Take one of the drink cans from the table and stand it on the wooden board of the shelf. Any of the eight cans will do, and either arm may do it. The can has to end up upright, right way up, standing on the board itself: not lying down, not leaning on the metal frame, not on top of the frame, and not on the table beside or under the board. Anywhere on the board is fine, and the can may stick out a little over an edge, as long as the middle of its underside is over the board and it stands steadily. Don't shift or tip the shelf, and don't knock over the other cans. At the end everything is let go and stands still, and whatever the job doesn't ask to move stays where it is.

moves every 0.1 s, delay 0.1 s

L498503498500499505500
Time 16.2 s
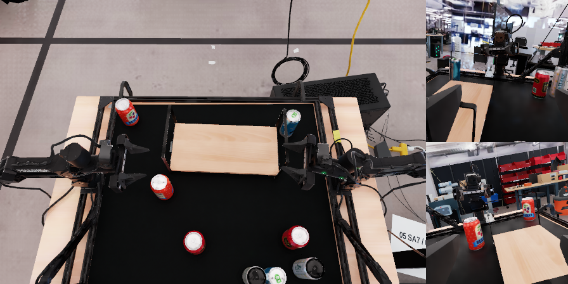C566 R555711336403492525523517596080 L450707332600491499499492400080

L497506496500499510500
L495508494500498514500
L494512493500498518500
L493513491500498519500
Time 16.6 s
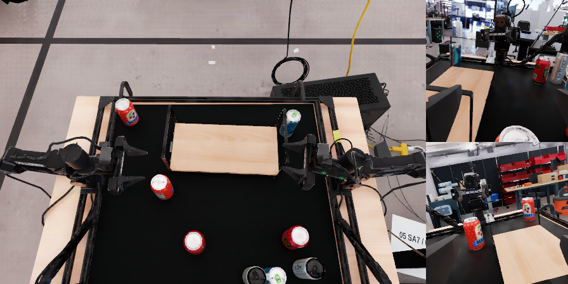C566 R555711336403492525523517596080 L448711329600509501502493400080

L493513493500497519500
L494513492500498519500
L495513493501497520500
L495513492500498520500
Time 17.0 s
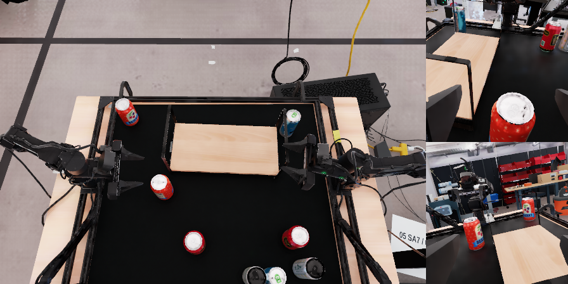C566 R555711336403492525523517596080 L446716326593536504506495400080

L495513493500497519500
L497508497500498511500
L499507496500499509500
L499508497500499511500
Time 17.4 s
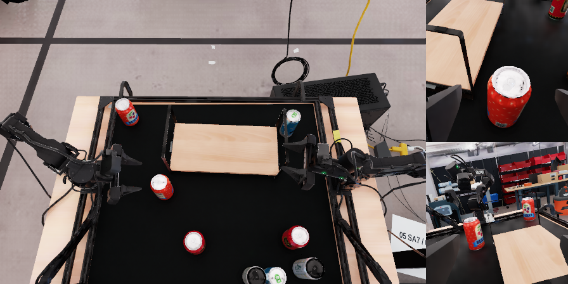C566 R555711336403492525523517596080 L444720324585553508510498401080

L499508496500499512500
L500505498500499507500
L500505499500499506500
L501505499500499506500
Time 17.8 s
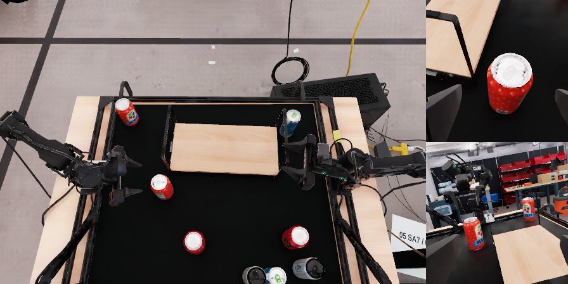C566 R555711336403492525523517596080 L444722323577563509512499401080

L501505499500500507500
L501505500500500506500
L501504499499499506500
L501504500500499505500
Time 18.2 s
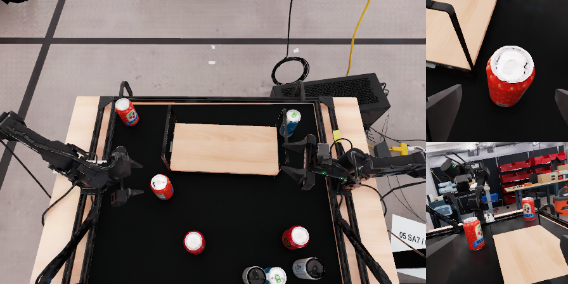C566 R555711336403492524523517596080 L444724323571569509513500401080

hold
hold
hold
hold
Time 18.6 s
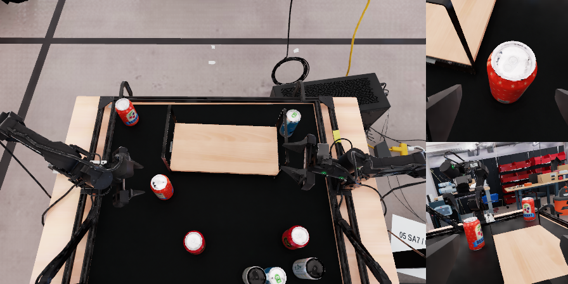C566 R555711336403492524523517596080 L444725323569571510514501401080

hold
L507507497
L514515494
L518522496
L517525499
L510517501
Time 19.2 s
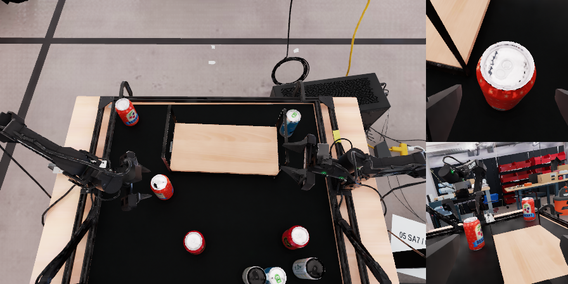C566 R555711336403492524523517596080 L451733322568572510514501401080

L508514502
L509515501
L509516502
L507513501
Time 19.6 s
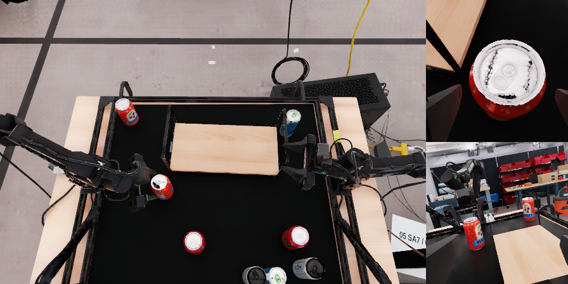C566 R555711336403492524523517596080 L454738322568572510514501401080

L505510502
L504508501
L503507501
L503506501
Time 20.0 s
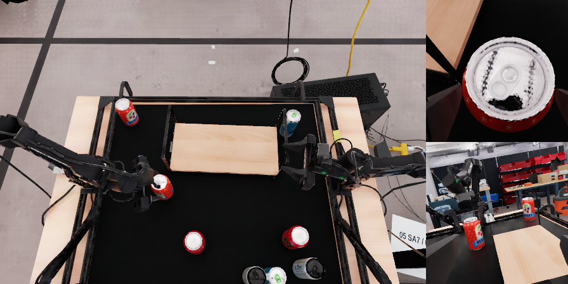C566 R555711336403492524523517596080 L456742322568572510513501401080

L502506501
L503504501
L502505501
L502505501
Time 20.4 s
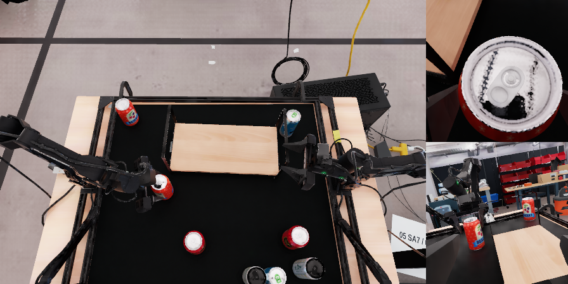C566 R555711336403492524523517596080 L457744322568572510513501401080

L500503501
L500501500
hold
hold
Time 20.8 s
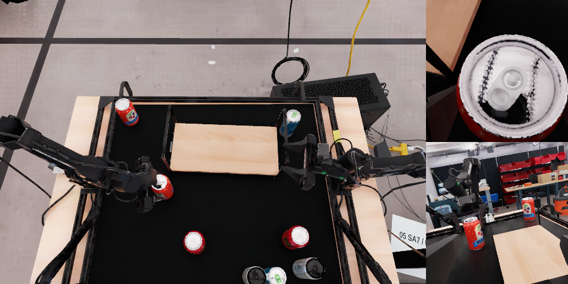C566 R555711336403492524523517596080 L457744322568572510513501401080

hold
L500500500500500500460
L499501501500500500460
L500500500500500500460
L500501499500500500460
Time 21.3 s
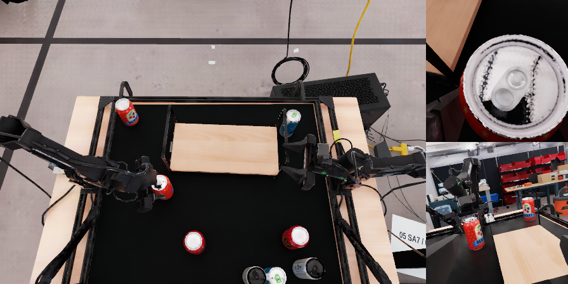C566 R555711336403492524523517596080 L457744323568572510514501401066

L500500499500500500460
L500500500500500500460
L501487500
L501475499
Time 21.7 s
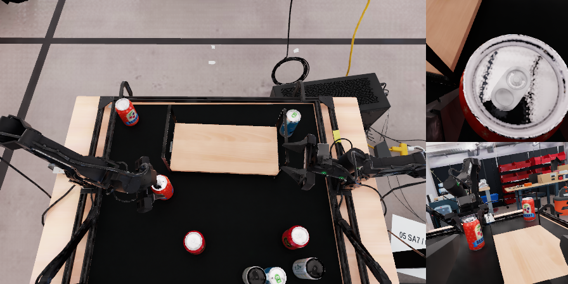C566 R555711336403492524523517596080 L457744322568573510513501401066

L510460496
L520451495
L525458495499499499490
L526470497
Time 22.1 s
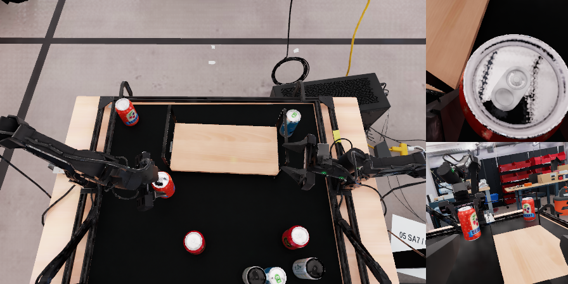C566 R555711336403492524523517596080 L463728321568573510513501401066

L515486499
L506493500
hold
L501498500
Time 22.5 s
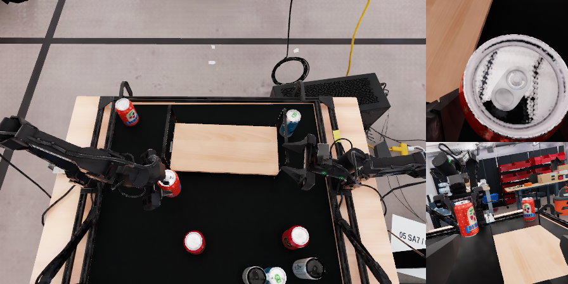C566 R555711336403492524523517596080 L467725320567574510514501401066

L501498500
L501497500
L501498499
hold
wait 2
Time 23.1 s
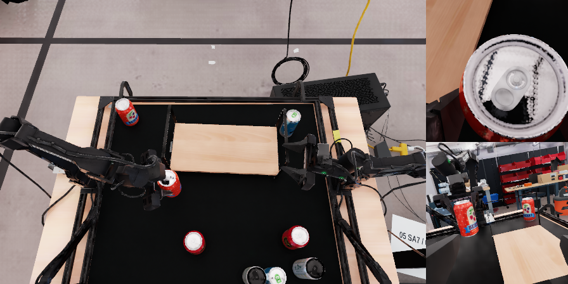C566 R555711336403492524523517596080 L467724320567573510514501401066

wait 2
L513493501501499499490
L526487503
L523488502
L524493506500499500490
L530495509
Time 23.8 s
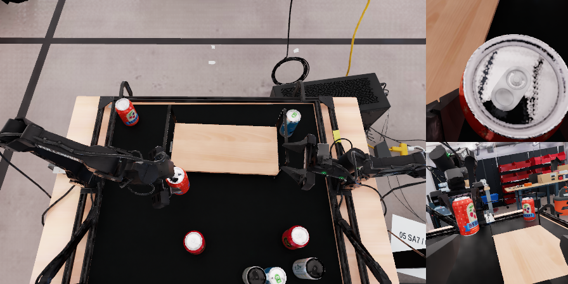C566 R555711336403492524523517596080 L476721321568573511515501401066

L530494510
L529496512
L530500516500499500490
L528501515
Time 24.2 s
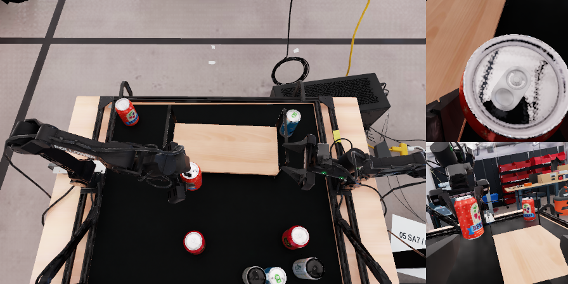C566 R555711336403492524523517596080 L487720325567573512516501401066

L527501517
L527503520500499500490
L524504520
L523505521
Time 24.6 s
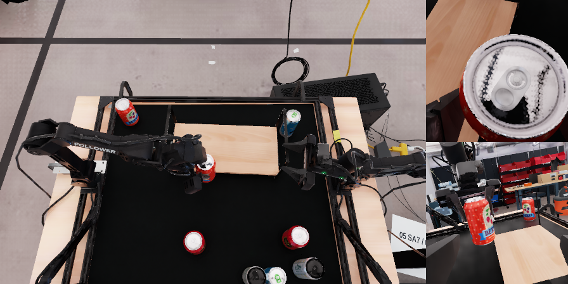C566 R555711336403492524523517596080 L499721334567573513518501402066

L524507523
L521506522
L518508524500499500490
L517511524
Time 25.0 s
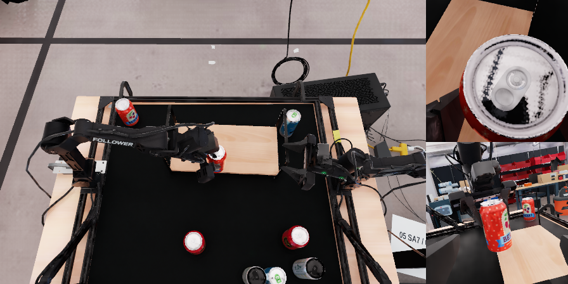C566 R555711336403492524523517596080 L507725342567573513519501402066

L515510522
L509506514
L506507509
L504508510
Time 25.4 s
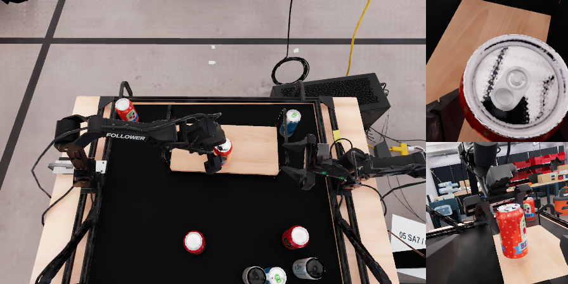C566 R555711336403492524523517596080 L511728349566574513519501402066

L504508511
L503506509
L502503506
L501504502
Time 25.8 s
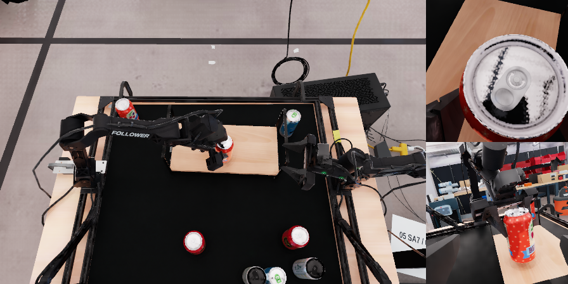C566 R555711336403492524523517596080 L512731353566574513519501402066

L501505500
L500506499
L500506499
L500505500
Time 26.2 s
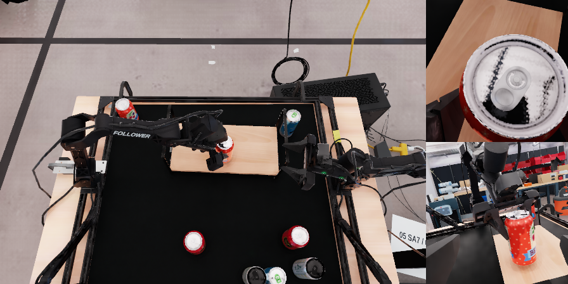C566 R555711336403492524523517596080 L512733353566574513519501402066

L500505500
L500504500
L500502500
L500502499
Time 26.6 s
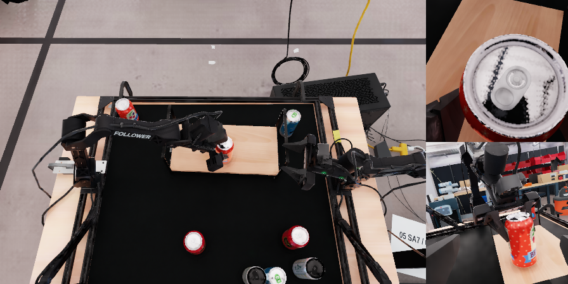C566 R555711336403492524523517596080 L513734353567573513519501402066

L500502500
hold
L500502500
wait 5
L500501500500499500515
L499501500500499500515
L500501501500500500513
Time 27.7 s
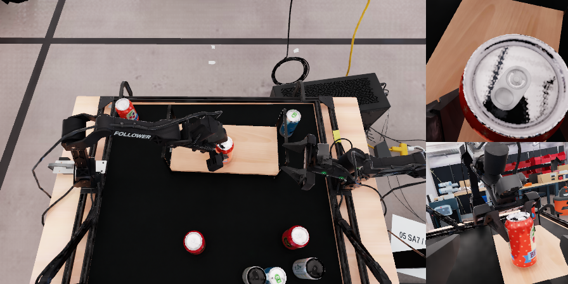C566 R555711336403492524523517596080 L513734353567573513519500402077

hold
hold
hold
hold
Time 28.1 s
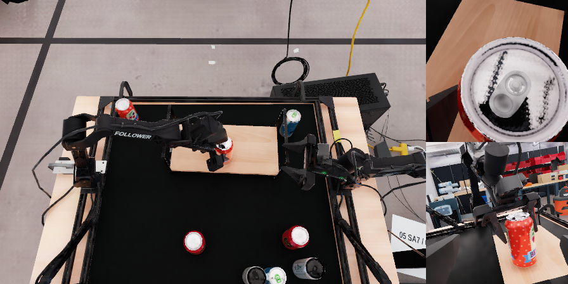C566 R555711336403492524523517596080 L513734353567573513519500402079

L494492499
L489484498
L479473496
L473465494
L469462494
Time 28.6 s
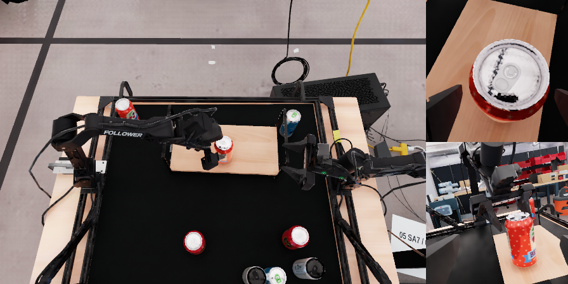C566 R555711336403492524523517596080 L506724352567573513519500402079

L469463494
L474471495
L480479496
L490489497
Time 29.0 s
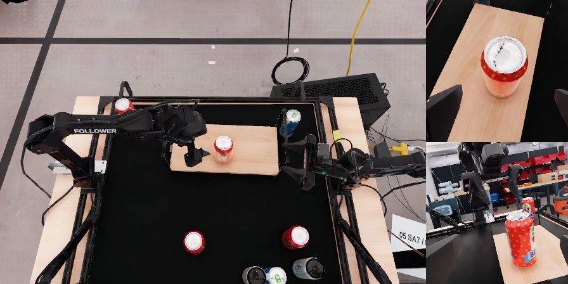C566 R555711336403492524523517596080 L496712350567573513518500402079

L497496499
hold
hold
hold
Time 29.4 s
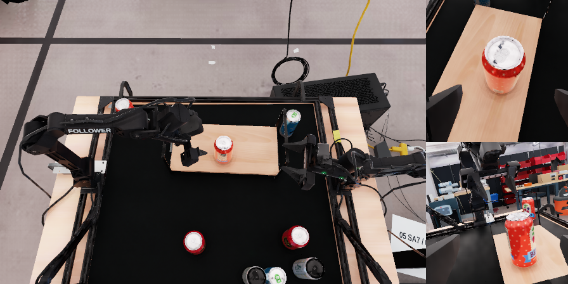C566 R555711336403492524523517596080 L495710349567573513518500402079

hold
hold
hold
hold
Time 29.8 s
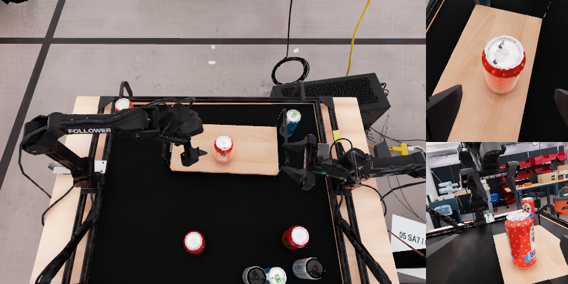C566 R555711336403492524523517596080 L495711349567573513518500402079

hold
hold
hold
hold
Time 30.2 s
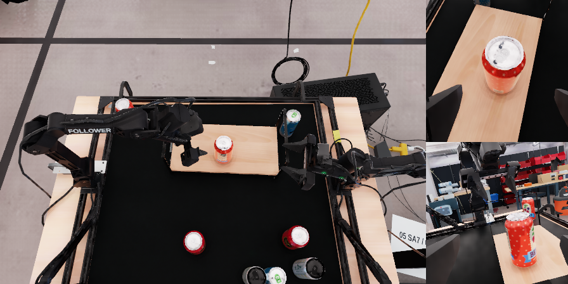C566 R555711336403492524523517596080 L495711349567573513518501402079

hold
hold
hold
hold
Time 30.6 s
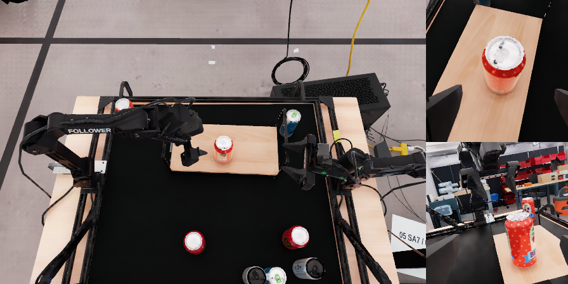C566 R555711336403492524523517596080 L495711349567573513518501402079

done
